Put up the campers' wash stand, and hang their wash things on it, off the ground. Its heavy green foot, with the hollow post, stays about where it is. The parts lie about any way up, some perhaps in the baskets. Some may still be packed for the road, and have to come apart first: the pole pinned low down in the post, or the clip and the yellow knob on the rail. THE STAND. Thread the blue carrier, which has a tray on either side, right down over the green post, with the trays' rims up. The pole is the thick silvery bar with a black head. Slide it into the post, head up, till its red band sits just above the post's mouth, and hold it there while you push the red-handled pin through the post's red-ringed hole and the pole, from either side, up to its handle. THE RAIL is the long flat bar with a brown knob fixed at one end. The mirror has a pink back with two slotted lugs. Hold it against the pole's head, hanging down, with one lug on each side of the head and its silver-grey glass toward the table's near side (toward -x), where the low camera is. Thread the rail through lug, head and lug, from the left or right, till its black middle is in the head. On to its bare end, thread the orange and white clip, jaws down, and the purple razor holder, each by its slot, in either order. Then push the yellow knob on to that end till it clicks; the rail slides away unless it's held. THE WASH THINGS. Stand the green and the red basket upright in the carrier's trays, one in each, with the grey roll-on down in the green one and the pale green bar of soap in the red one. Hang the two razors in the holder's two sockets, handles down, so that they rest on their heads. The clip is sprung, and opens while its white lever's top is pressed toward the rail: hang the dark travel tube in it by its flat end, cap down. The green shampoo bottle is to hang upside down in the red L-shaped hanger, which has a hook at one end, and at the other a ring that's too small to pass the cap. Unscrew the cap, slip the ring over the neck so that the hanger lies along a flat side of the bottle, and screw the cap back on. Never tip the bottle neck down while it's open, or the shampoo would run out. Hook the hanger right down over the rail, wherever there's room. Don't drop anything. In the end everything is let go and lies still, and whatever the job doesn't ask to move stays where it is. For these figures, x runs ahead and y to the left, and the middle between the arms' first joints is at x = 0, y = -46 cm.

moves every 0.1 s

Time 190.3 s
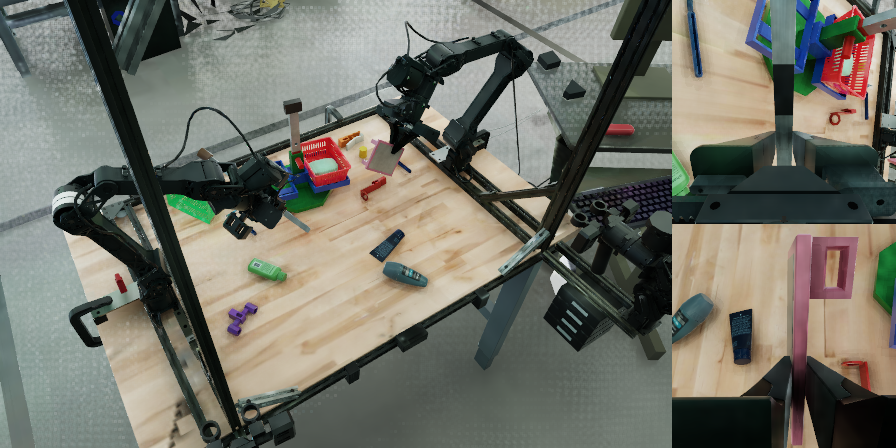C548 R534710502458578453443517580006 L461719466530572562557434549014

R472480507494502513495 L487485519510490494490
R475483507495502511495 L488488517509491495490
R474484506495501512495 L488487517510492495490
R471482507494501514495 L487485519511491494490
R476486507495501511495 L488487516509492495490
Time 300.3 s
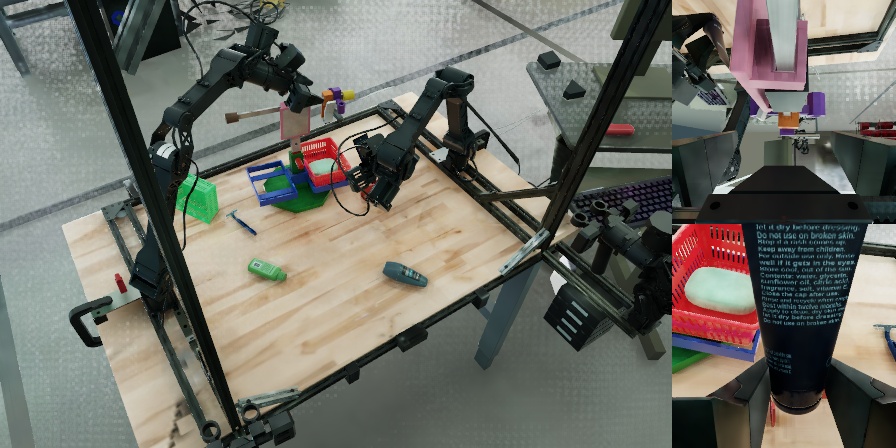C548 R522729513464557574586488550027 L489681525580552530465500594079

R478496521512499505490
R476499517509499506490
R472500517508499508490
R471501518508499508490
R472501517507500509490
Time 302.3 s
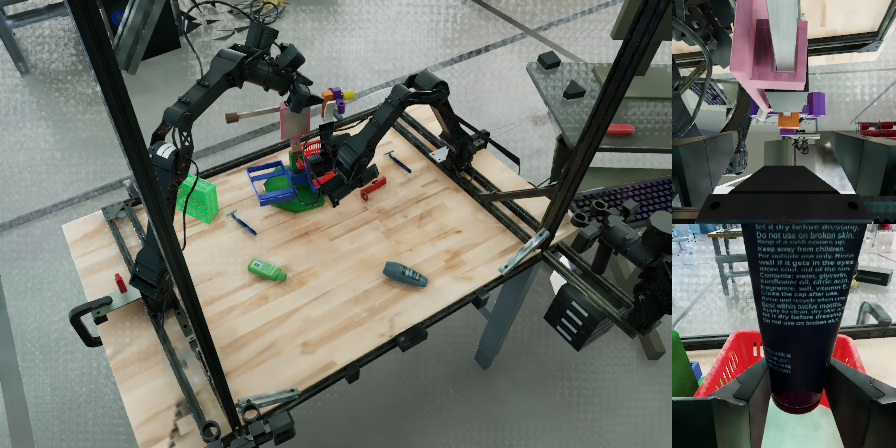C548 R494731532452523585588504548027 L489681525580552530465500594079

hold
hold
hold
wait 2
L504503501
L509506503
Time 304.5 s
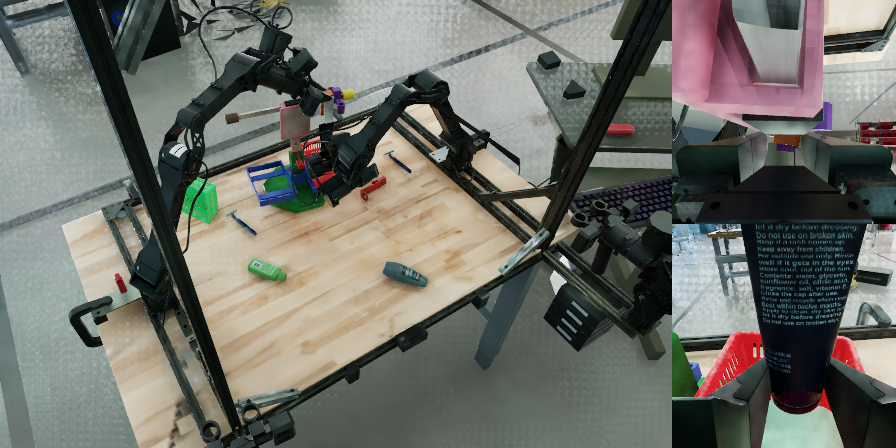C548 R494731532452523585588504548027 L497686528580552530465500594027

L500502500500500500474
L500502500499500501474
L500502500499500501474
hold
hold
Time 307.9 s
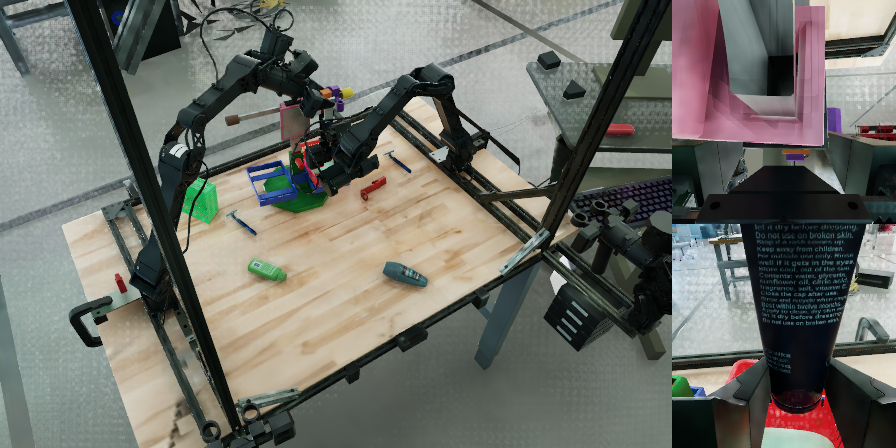C548 R493723534452521585587506548027 L497687528580553530465501594065

L500497500
L500496500
L500495500
R500500500500500500514 L500495500
R500500499500500500513 L500495500
R500500500500500500511 L500497500
L500497500
L500497500
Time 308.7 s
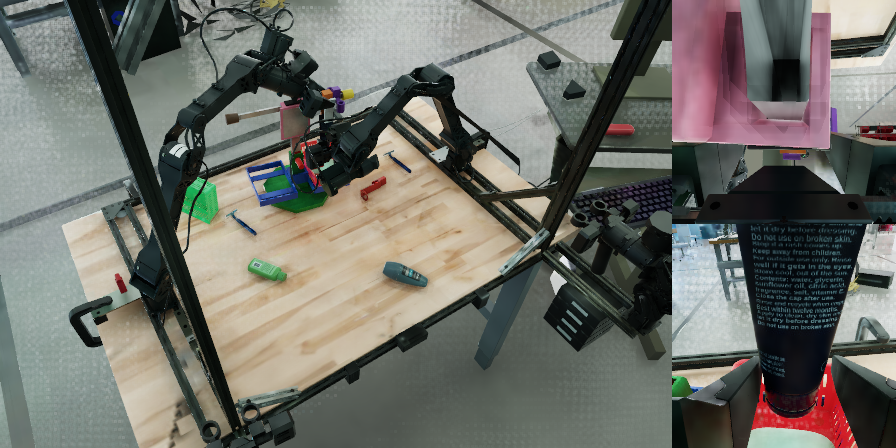C548 R493724534452521585587506548039 L497687528580553530465501594065

L500496500
L500495500
R503499494 L494493498
R506498489 L490490496
R507497488 L489490495
R503499494 L493494497
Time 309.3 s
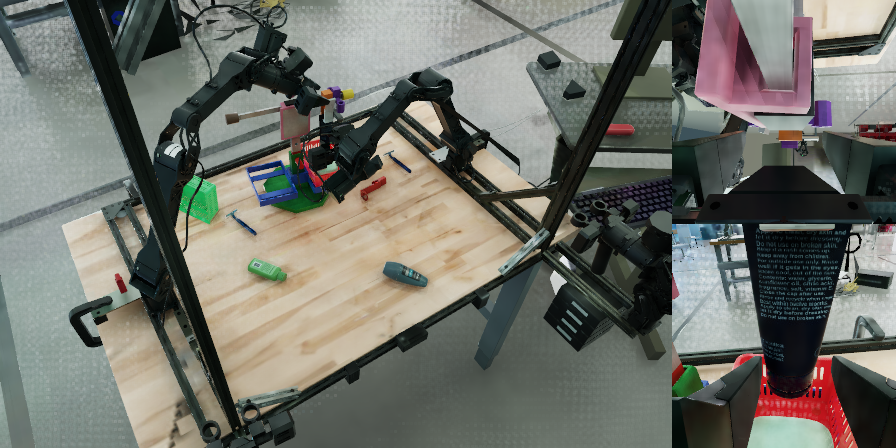C548 R495723530452521585587506548039 L493685527580552530464501593065

R502499495 L495495498
R503499494 L495495498
R503499493 L495494497
R503499495 L495494497
R502500495 L496495498
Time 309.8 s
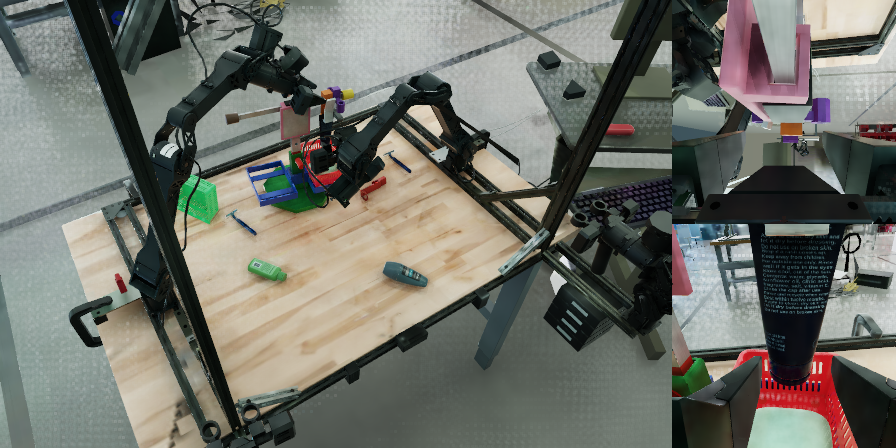C548 R497722528452521585588506548039 L491683526580552530464501593065

R502500495 L497495497
R502499496 L496494497
R501499497 L497495498
R500500498 L498497500
L500497499
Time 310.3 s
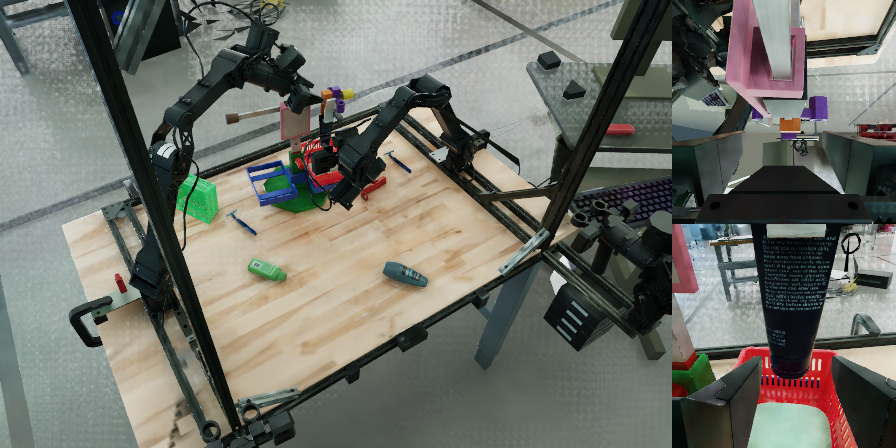C548 R497722526452521585588506548039 L489682526580552530464501593065

L500497499
L500498500
L500497500
L500496500
L500498500
L500498499
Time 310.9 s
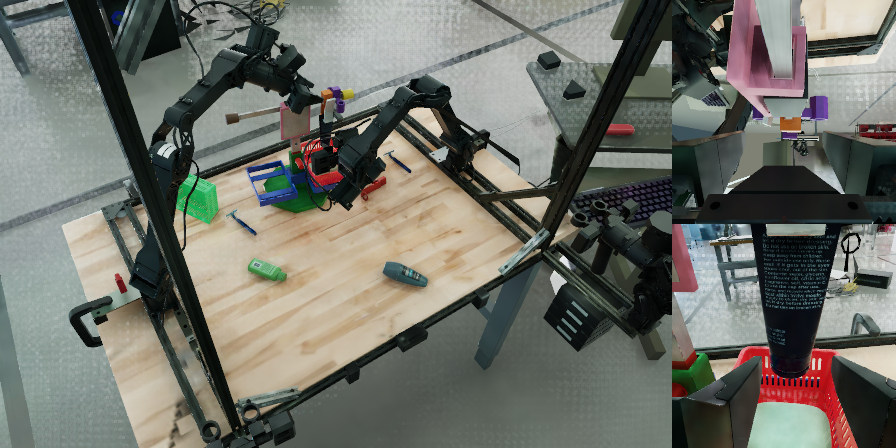C548 R497722526452521585588506548039 L490682526580552530464501593065

hold
L500497500
L499497500
L500497500
L501498499
L500497500
hold
L500498500
hold
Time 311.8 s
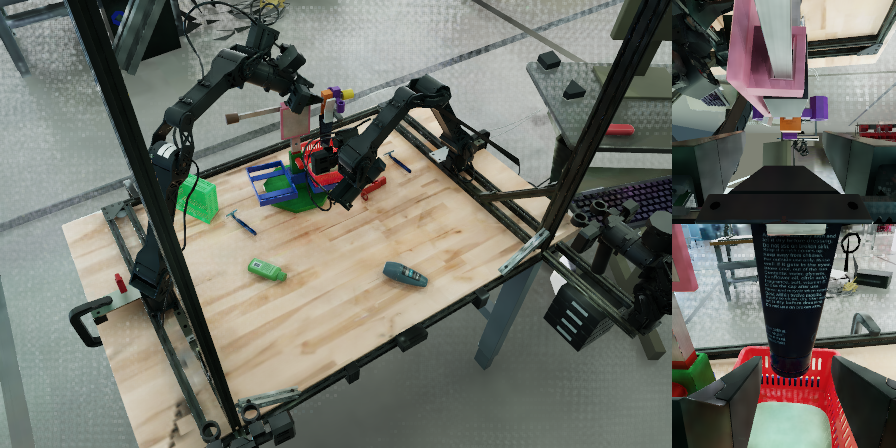C548 R497722526452521585588506548039 L490682526580552530464501593065

L500497499
L500497499
L499497500
L500498500
L501498500
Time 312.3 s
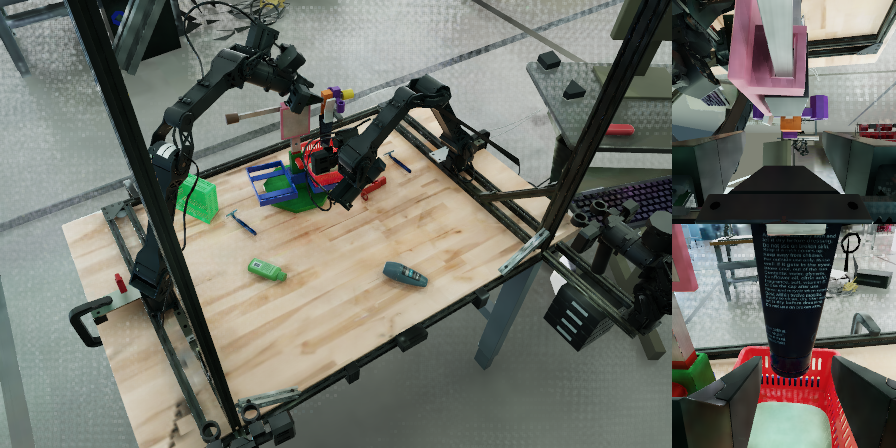C548 R497722526452521585588506548039 L490682525580552530464501593065

hold
hold
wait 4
R511501501495500496500 L493493492504501504500
R522501502491499493500 L486487484508502507500
R531501504487498491505 L480487477511504511492
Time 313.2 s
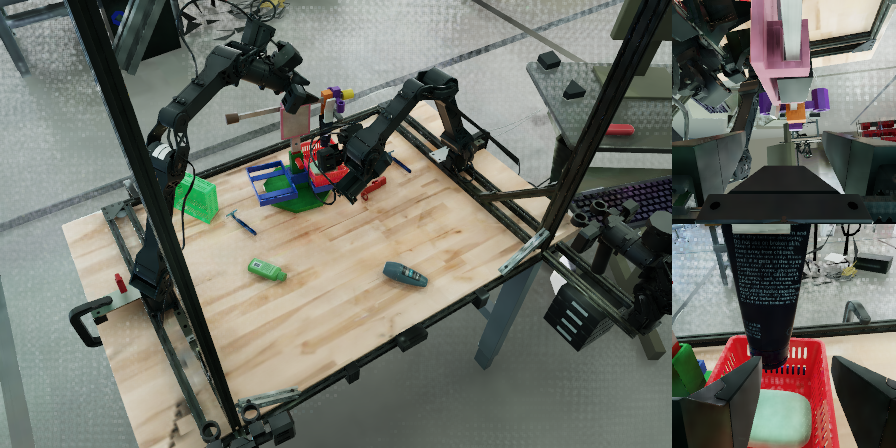C548 R503722527453531583588505548040 L486678521577555532467492594064

R533502506484499491505 L477491473512505512492
R522501505490499493500 L485497482508503508495
R522501507490499493500 L485501483507504509494
R528501511487499492500 L481506478508505512495
R533501515483499490507 L477508473511507515492
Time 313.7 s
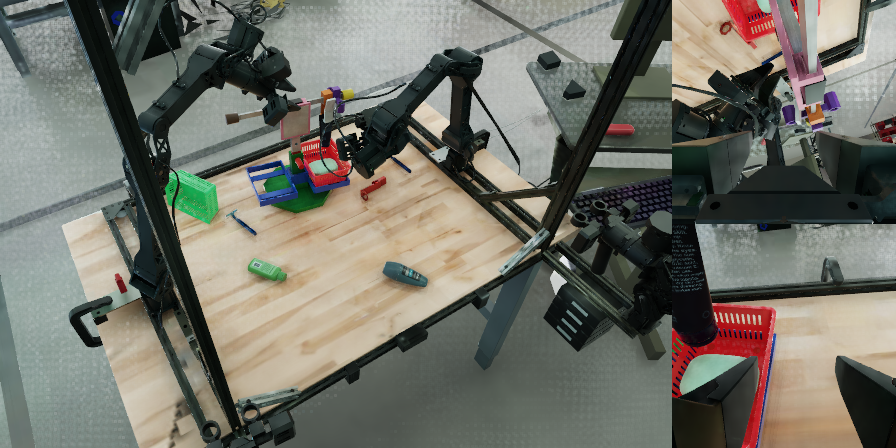C548 R517722531458556572588504548045 L476678510569563535480471594053

R531501517483499489507 L477511474511508515494
R528501519484499490507 L476517475509508515492
R526501519484498490500 L477519476508508514494
R517501513490499494500 L485514485505505510500
R515501512491499494500 L484515485504505510494
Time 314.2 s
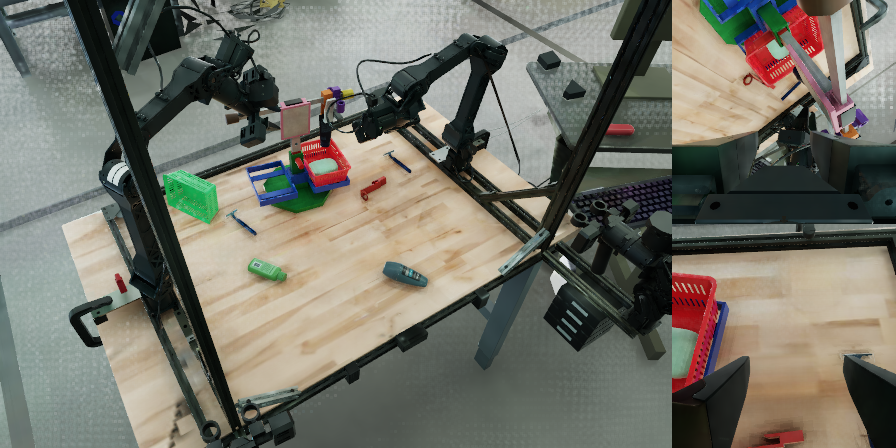C548 R529722539468577555588502548053 L466685499559573535500456590043

R518502515488499493500 L482520481504507511495
R516502515489499493500 L483519484503506510500
R514503514490498493507 L485520485502506510495
R514504516489499493507 L483525484502506512495
R514504515489499493500 L484523486502507511500
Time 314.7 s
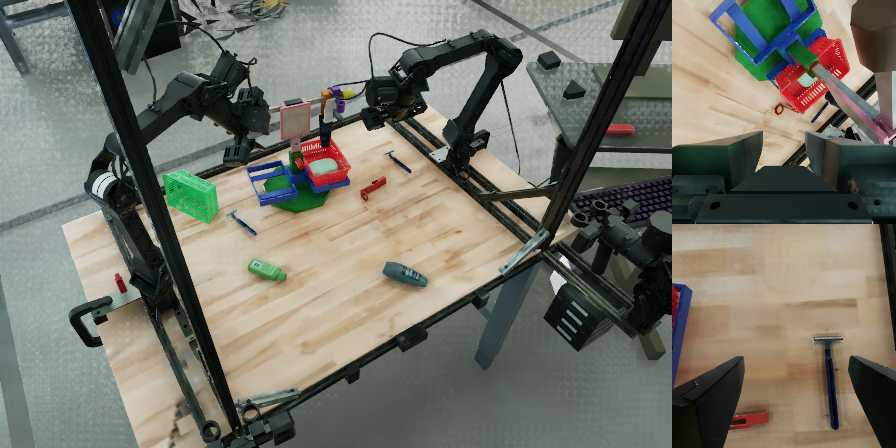C548 R537723546477590538587501549059 L458695491548581533519454587035

R512505514489499493500 L486526488501507511500
R512506515489499492500 L487529488499507511500
R511507515490499493500 L487529489499507511500
R509508513490499493505 L488530490498507510500
R508509513489499493505 L488533490497508510500
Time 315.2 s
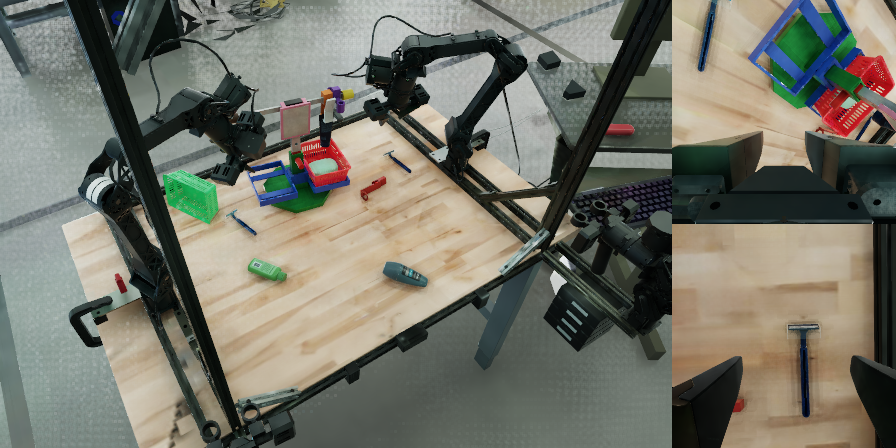C548 R542725553487596523587500549061 L452708485538589527535459584035

R507509513488499493500 L488533490497507510500
R506511512489498493500 L489532491496507510500
R505514511489498493500 L489534491495507510500
R504514510489499493500 L489534492495507510500
R503517510488499492500 L489534491494507510500
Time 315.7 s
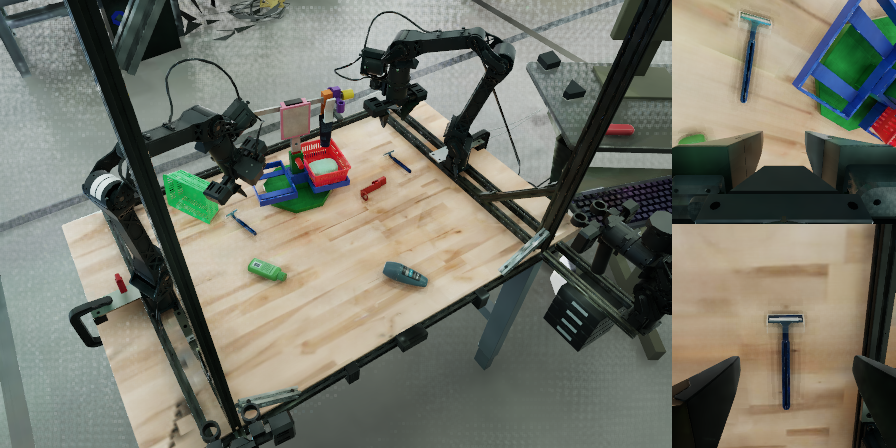C548 R545731559499600503586500550064 L446724480525596515552473581035

R501519508488499492500 L489534491493507510500
R500518506489499493500 L489531492493507509500
R498520504489499494500 L490530494493508507500
R497522503490499494500 L492528496494508506500
R497520502491499495500 L493524497495506506500
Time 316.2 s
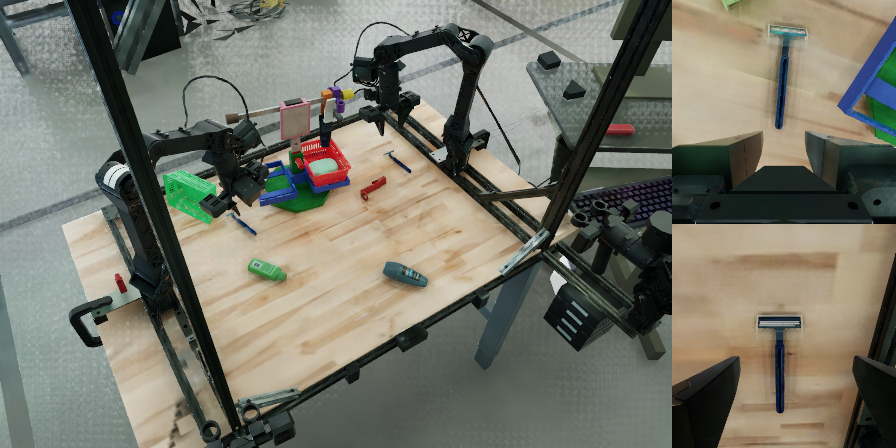C548 R544742562512598482585499552064 L440740477512599501566492575035

R498516501493500496500 L496519497495505504500
R497513500494500497500 L497515500496504503500
R498512500495499497500 L500512503497504501500
R498510499496499497500 L501509503498502501500
R498508500497499498500 L501507502499502500500
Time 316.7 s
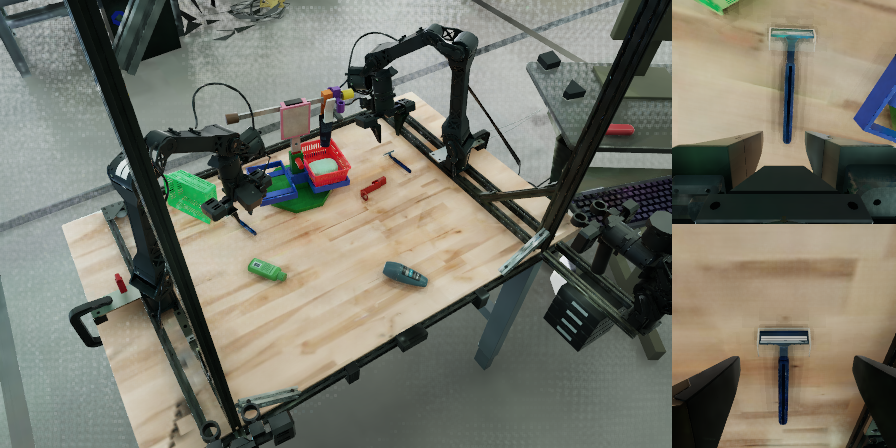C548 R543748562517595474585499552064 L440746477508600494570498571035

R498506500 L500506502499502500500
R498505500498500499500 L499505502
R499505500 L500504501499501500500
R499505499498500499500 L501504502499501500500
R499505499498500499500 L501505502499501501500
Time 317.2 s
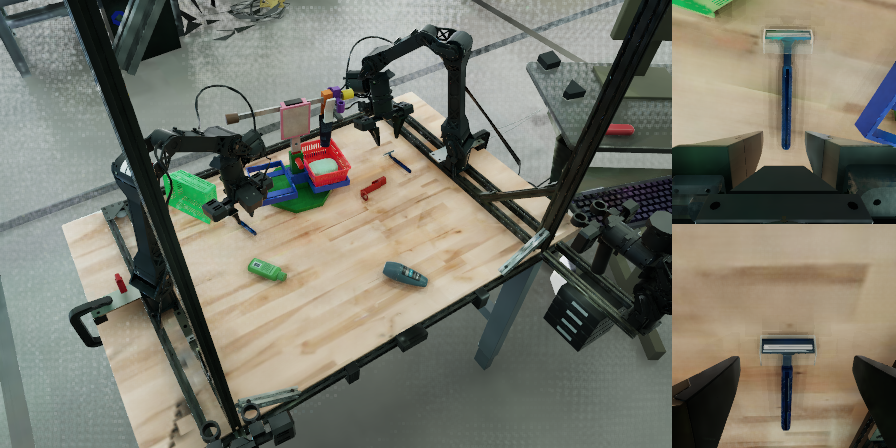C548 R543751562519594471585499552064 L440749478508599492572500569035

R499503500 L500503501
hold
hold
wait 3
R502508494 L501506500
R504517490499500499500 L501512500
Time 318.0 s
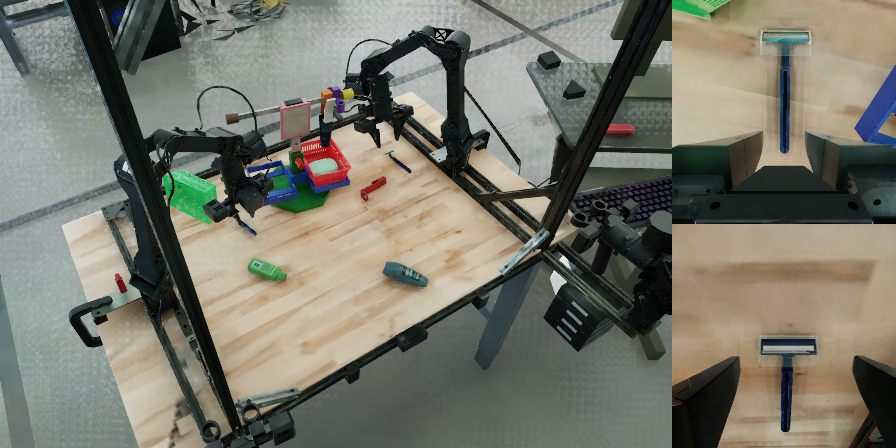C548 R543753560520593469585499553064 L440751479507599492572500569035

R506521489 L501519499499500499500
R504519491 L502520499
R503511495 L502517499
R501504498 L501513499
R500500500499500500460 L500508498500499500465
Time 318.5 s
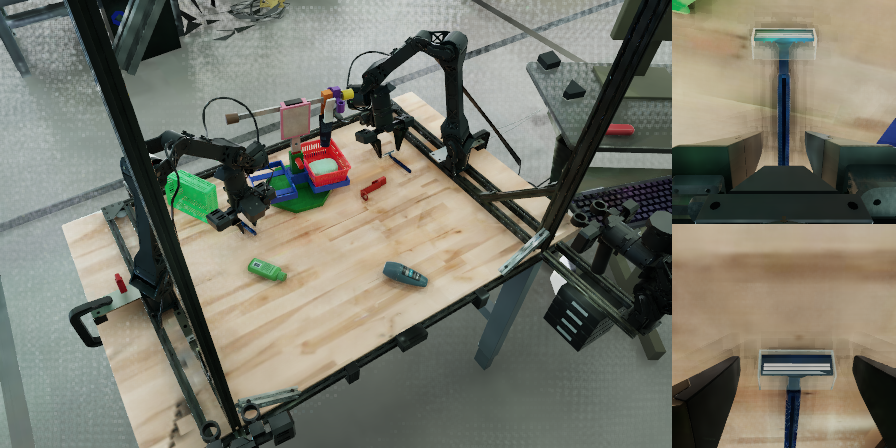C548 R544759558520593469585499553058 L441758478508599492573500569029

R500500500499500500460 L500503499500499500465
R500500500500500500460 L500501500500500500478
R501500499500500500460 L500500500500500500492
R500500500500500500460 L499500500499500500493
R501500500500500500460 L500500499499500500493
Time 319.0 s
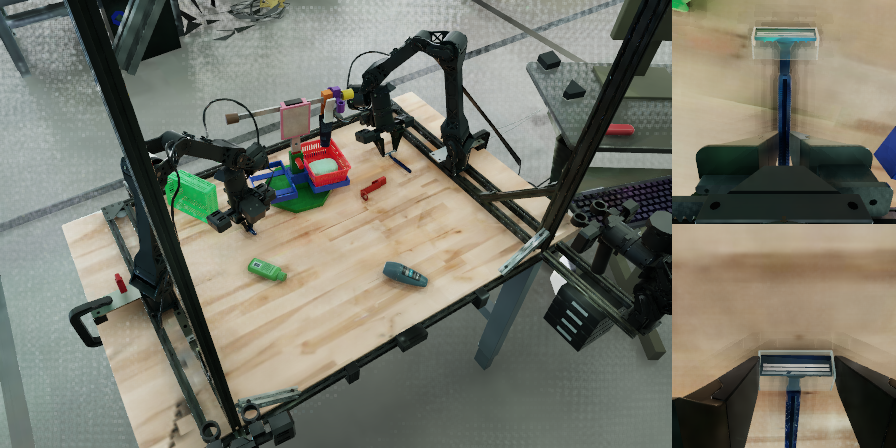C548 R544759558520593468585500552041 L441759478509599492572499569008

R500489500 L501489500
R500478500 L500478500
R501472500 L500471500
R501471500 L499472499
R500483499 L500483499
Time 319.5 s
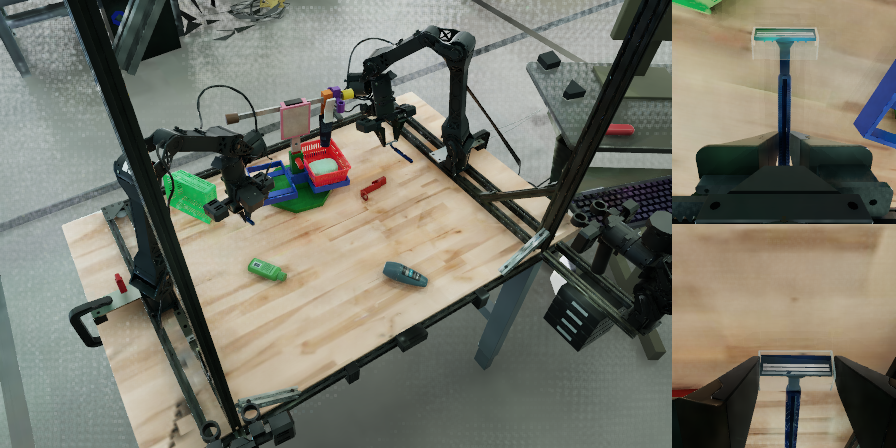C548 R545748558520593468585499552041 L441748478508599491572500569008

R500494500 L500495500
hold
hold
hold
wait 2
R496495501501497504490
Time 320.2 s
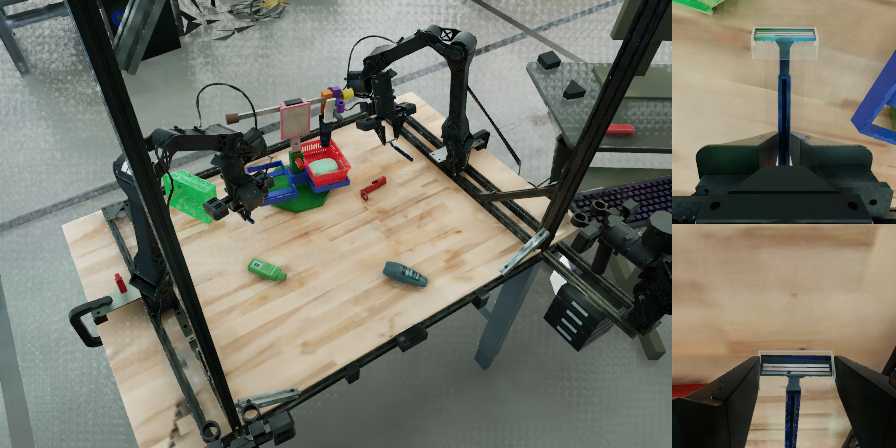C548 R544748558520593469585500552041 L441748478508599491572500569008

R492489501501493509490
R488483501501490514490
R487480501501488517490
R486478502501488518490
R486477502501488517490
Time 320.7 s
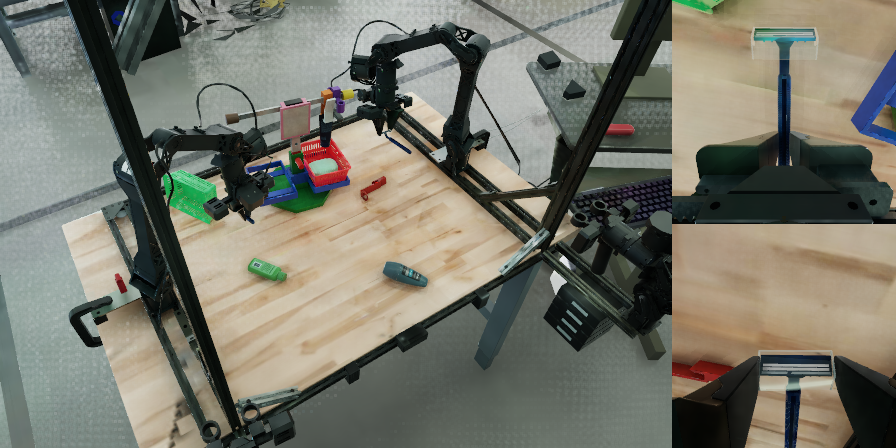C548 R538739559501596472572519567041 L441748478508599491572500569008

R485476502502488517490
R485476502502488517490
R486476502501488517490
R486475501501488517490
R486474501501488517490
